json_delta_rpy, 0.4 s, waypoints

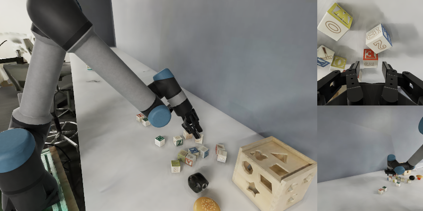R 612 -162 47, 30 -49 -82, 86 52 0, 44. Camera 94 -568 495, 54 71 -45, 80 -61 0

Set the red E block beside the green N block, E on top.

{"arm": {"position": {"x": -1.6, "y": 1.2, "z": -16.0}, "rotation": {"roll": -0.3, "pitch": 0.2, "yaw": 0.3}}}
